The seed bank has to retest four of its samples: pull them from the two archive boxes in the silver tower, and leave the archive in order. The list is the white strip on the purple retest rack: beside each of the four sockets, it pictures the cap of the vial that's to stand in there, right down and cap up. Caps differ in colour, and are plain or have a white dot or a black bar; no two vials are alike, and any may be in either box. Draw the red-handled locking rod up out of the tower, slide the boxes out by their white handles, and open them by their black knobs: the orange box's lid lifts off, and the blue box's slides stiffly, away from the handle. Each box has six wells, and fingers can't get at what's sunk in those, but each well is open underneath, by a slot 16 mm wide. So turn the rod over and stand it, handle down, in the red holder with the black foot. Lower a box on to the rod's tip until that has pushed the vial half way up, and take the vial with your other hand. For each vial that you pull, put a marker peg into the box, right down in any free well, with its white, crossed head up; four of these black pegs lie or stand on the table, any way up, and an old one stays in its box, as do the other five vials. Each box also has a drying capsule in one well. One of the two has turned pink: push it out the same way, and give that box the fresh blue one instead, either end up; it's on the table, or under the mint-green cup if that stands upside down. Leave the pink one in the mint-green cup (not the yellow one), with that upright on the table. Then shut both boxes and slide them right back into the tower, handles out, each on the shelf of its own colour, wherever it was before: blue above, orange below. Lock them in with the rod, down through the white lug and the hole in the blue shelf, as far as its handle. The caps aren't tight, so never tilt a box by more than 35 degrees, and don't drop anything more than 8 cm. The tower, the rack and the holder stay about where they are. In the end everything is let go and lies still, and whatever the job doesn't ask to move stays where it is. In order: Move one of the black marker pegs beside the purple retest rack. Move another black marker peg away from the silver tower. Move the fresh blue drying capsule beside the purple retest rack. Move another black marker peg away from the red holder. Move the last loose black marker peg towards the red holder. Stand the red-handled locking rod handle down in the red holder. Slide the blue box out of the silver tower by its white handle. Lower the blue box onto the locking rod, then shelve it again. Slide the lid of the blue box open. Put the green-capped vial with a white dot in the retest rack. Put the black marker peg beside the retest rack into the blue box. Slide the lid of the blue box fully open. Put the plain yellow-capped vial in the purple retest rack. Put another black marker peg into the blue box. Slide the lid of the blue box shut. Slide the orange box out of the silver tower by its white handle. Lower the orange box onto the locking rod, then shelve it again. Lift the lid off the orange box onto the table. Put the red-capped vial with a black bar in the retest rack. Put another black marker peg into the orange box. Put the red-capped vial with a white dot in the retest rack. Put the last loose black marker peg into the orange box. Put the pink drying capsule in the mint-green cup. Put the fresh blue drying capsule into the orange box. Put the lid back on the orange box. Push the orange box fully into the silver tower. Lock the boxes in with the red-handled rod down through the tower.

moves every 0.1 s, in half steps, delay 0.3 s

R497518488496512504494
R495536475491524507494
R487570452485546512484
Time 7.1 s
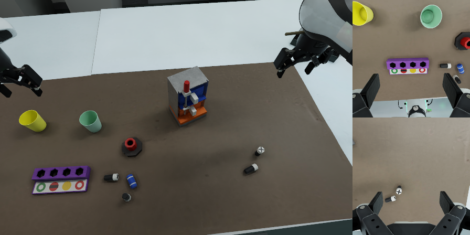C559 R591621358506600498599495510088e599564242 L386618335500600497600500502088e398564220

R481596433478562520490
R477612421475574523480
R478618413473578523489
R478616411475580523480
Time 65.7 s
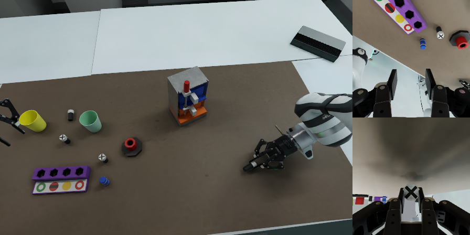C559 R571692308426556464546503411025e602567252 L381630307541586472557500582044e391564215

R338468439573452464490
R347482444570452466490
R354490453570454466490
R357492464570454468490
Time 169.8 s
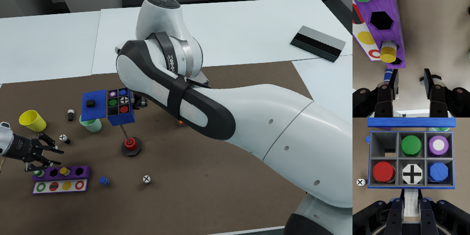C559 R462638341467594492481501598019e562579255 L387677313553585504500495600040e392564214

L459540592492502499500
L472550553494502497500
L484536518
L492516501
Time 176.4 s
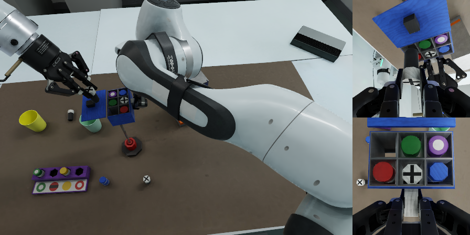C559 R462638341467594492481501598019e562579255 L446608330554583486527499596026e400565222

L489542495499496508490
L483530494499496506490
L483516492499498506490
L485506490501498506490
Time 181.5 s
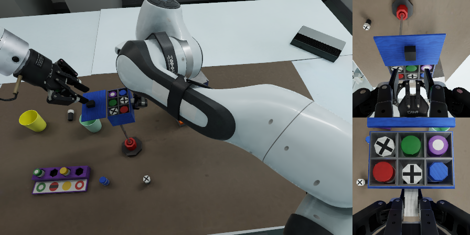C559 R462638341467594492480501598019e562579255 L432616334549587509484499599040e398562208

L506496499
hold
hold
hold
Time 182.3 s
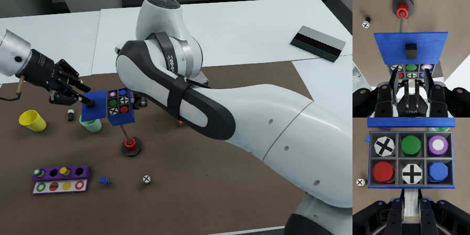C559 R462638341467594492480501598019e562579255 L433616334549587510482499598040e398562208

hold
hold
L500518500
L500536500
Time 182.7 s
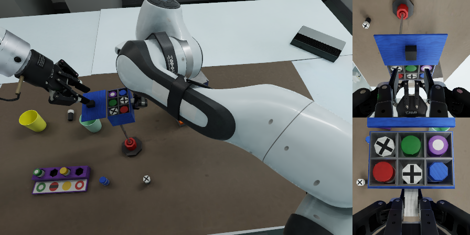C559 R462638341467594492480501598019e562579255 L433616334549587510482500598040e398562208

L500550500
L500558498
L500540498
L502522498
L502504498
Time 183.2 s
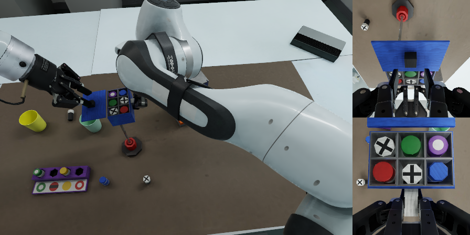C559 R462638341467594492480501598019e562579255 L433622335548587510480500598040e398562208

L502496500
L502496500
L502496500
hold
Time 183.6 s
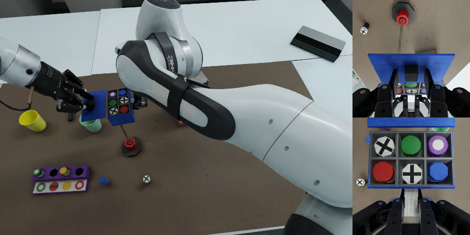C559 R462638341467594492480501598019e562579255 L433625334548587509480500598040e398562208

hold
L504500500500500496460
L504500500500500496460
L502498500500498496462
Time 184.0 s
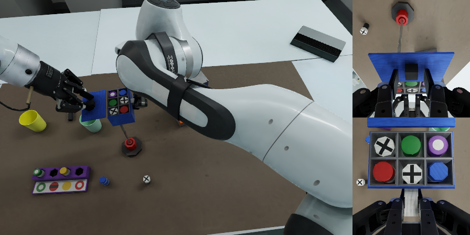C559 R462638341467594492480501598019e562579255 L433625334548587510482499598040e398562208

L500498502500498498477
L500498500500498498483
L500498502500498498483
L500498502500498500483
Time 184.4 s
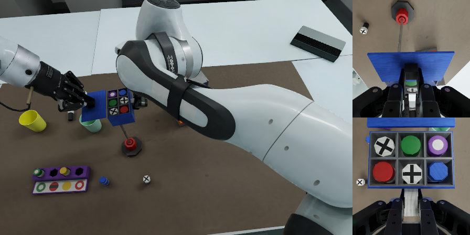C559 R462638341467594492480501598019e562579255 L433625334549587510482499598018e398562208

hold
hold
hold
hold
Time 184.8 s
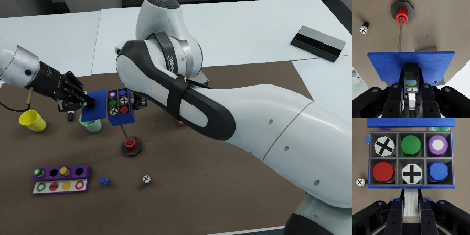C559 R462638341467594493480501598019e562579255 L433625334549586510482499598018e398562207

L518498504
L534498506
L553498510
L569498512
R498500496 L577498515
L581498517
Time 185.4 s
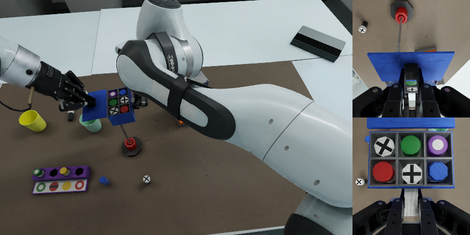C559 R463638342467594493480501598019e562579255 L435624335549587511481498598018e399562207

L577500517
L572500518
L560500517494504499490
L551500516494504499490
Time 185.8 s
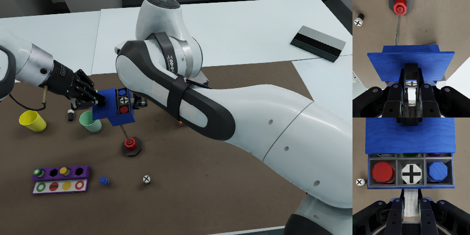C559 R462638341467594493480501598019e562579254 L443624336548587512480497598018e400562208

L543500515494504499490
L541500513494504499490
L535500512496504500490
L533500512496504500490
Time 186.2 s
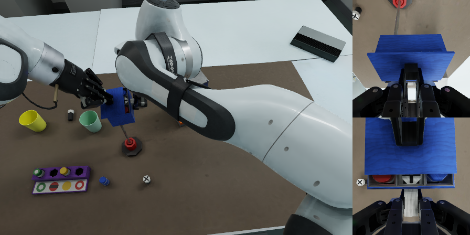C559 R462638341467594492480501598019e562579254 L448624337548587512480497598018e401562209

L529500509
L529500509
L529500509496504500490
L529500509494504499490
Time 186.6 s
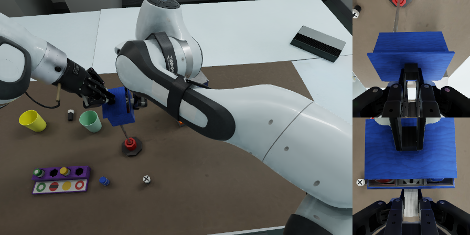C559 R462638341467594492480501598019e562579254 L449624337548587512480497598018e401562210

L525500509
L517500506
L506500501
R494498495
R493498493 L496500496
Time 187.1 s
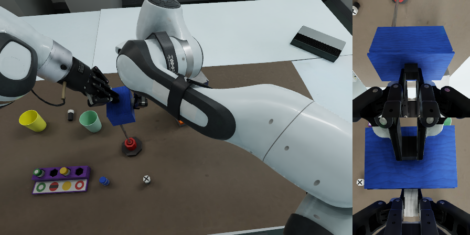C559 R463638342467594492482502598019e562579255 L452624338549587511481498598018e401563212

R493498493 L496500496
R493498495 L496500496
R494498495
R494498497
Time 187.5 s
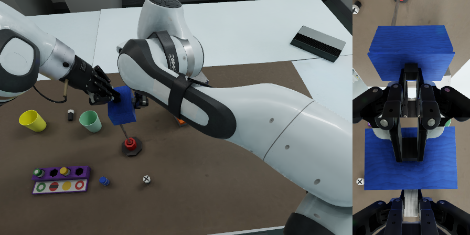C559 R463638342467594492482502598019e562579255 L453624338549587509482500598018e402563214

R494498497
R496498498 L500500500502500500524
R496498498 L500500500502500500524
R496498498 L500500500502500500524
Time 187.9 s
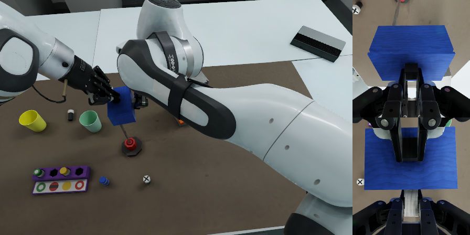C559 R463638341467594492481502598019e562579255 L452624338549587509482501598018e402563214

L496500500502498500514
R507500507 L488500503
R513500512 L485500504
R513500512 L485480504
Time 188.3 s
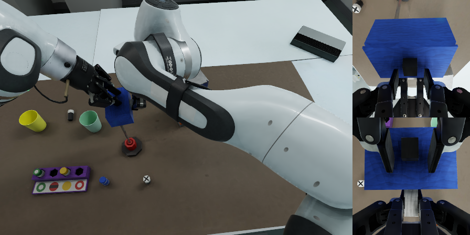C559 R461638340467594492480501598019e562579254 L454624338549587508483501598042e402563214

R511500509 L486460500
R507500505 L466440494
R504500500 L445430486
L404428477
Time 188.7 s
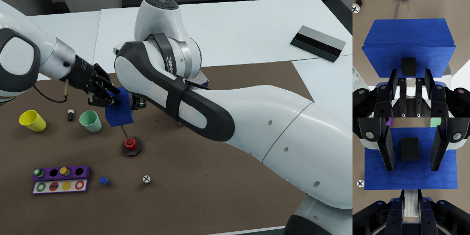C559 R462638341467594493480501598019e562579254 L453622339549586510481500598042e401563213

L372430471
R522494484500508500490 L378446472
R541486472500514500490 L398460476
R584474451500530500490 L440480483502506504500
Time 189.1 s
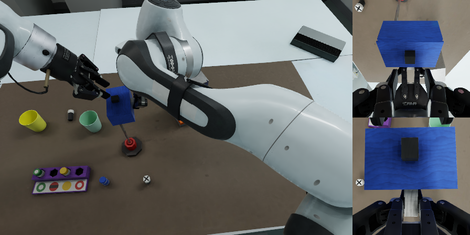C559 R462638341467594493481501598019e563579254 L443611337550586510480500598042e400562211

R623464431500544498490 L473496489502506504500
R654464417500558500490 L491504493499506506500
R674468407498564502490 L495508493499506506500
R681482412498568504490 L495508493499506506500
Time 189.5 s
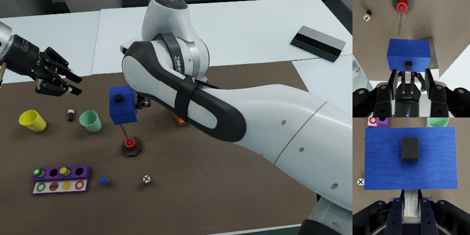C559 R469635340467594497491500600019e570573249 L431605335551585511479500598042e398562208

R680494422500572504490 L494508495499506506500
R670506437502574504490 L496506496500504504500
R659512450502574504490 L498504498
R647518466504574504490
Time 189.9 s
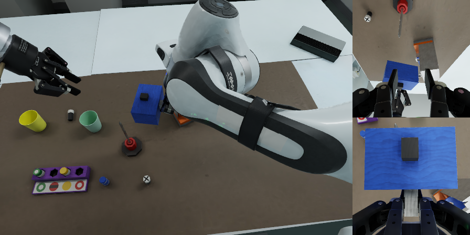C559 R494630331468594507524501597019e592564236 L431606334550586510480500598042e398562208

R639520482504576504490
R623548498506576503490
R609572512506574503490
R574612524506564503490
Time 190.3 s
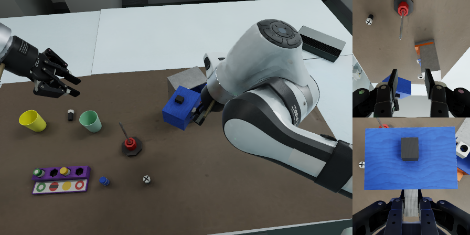C559 R517632326472594518558502582019e611562224 L430606334549586510481500598042e398562208

R544640535504554500490
R517644544504544500490
R500638556504536498490
R482596568504526498490
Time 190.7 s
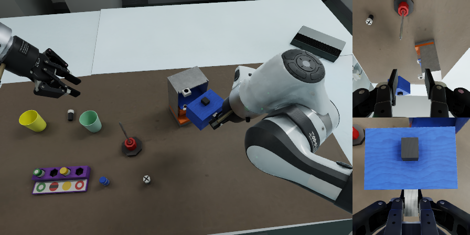C559 R531645328478594526581503558019e614562218 L430606334549586510481500598042e398562208

R471556577504516496490
R475522564504510496490
R478498550504508498490
R484490534504506500490
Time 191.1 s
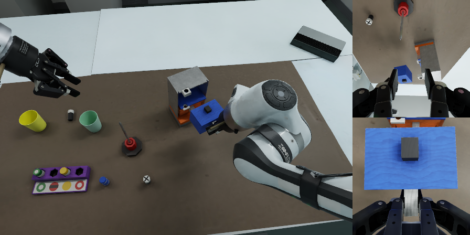C559 R531663333482594529588503547019e608561223 L430606334549586510481500598042e398562208

R489490525504506500490
R492492519502506500490
R492494519502506500490
R494496517
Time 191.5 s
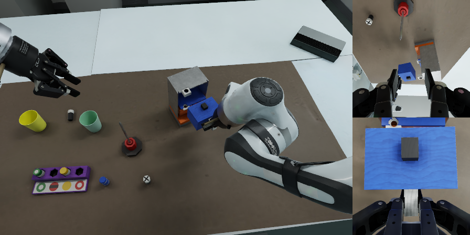C559 R529663337483594530588502547019e603561227 L430606334549586510481500598042e398562208

R494500513
R497504510
R499504506
hold
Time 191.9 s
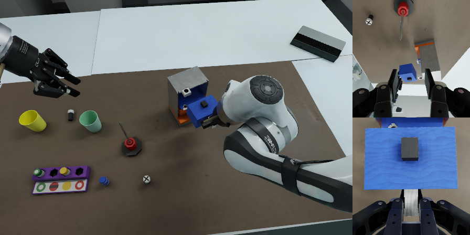C559 R529662339483594531589502545019e603561228 L430606334549586510481500598042e398562208

hold
hold
R502498498
R502498496
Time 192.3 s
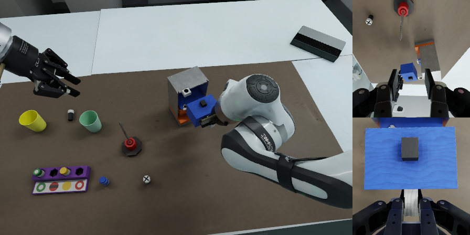C559 R528663340483594531590501544019e602561229 L430606334549586510481500598042e398562208

R502498496
R500498496
R500498496
R500498496
R500498496
R500498496
R502498496
R502498496
R502498496
R502498496
R498502504
R495506511502500502490
R487508529
R479510544
R471512559
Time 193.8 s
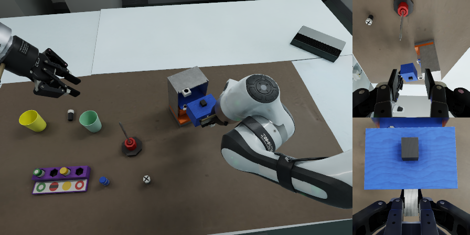C559 R528663340483593531590501544019e601561229 L430606334549587510481500598042e398562208

R466514573
R459518582
R456524586
R455526581
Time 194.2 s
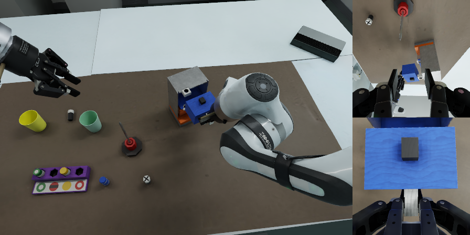C559 R527662344483593533590501544019e599562232 L430606334549587510481500598042e398562208

R457526578
R463524564
R470520553
R475518543496496500490
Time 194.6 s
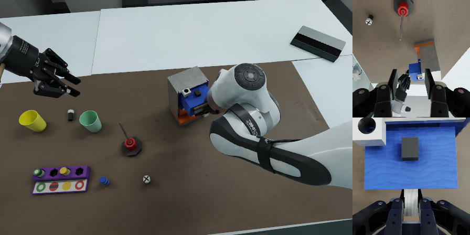C559 R522663353483593534590501543019e593563238 L430606334549587510481500598042e398562208

R478516538496496500490
R483514528494496501490
R486514521494496501490
R488514517494496501514
